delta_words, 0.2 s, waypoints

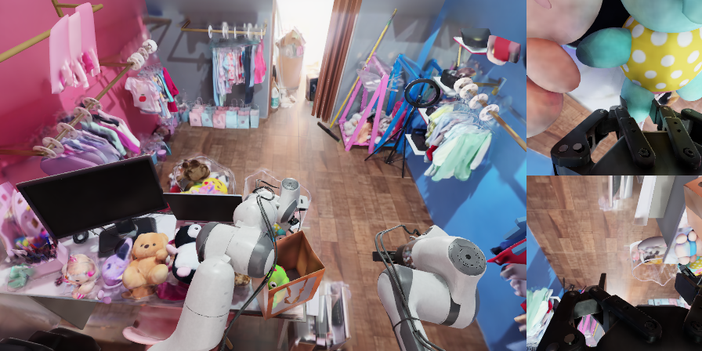R 421 770 406, 5 89 46, -100 2 8, 88. L 142 1115 782, 4 99 17, -69 -9 72, 32. Camera 1163, 2 71 70, 100 -2 0

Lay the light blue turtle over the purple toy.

L left 1 up 1 near 2 tipaway 0 close 32
